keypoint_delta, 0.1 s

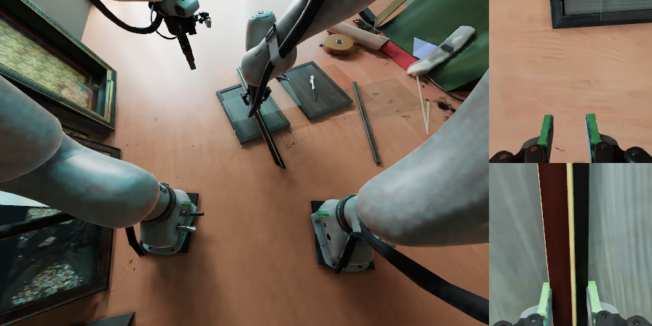R 32 561 552, -3 100 -3, 96 3 28, 35. L -235 398 639, 0 100 0, 37 0 -93, 34. Camera 600, -3 91 41, 100 3 0

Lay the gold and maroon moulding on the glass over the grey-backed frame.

R498503498539501517472498497 L500500500
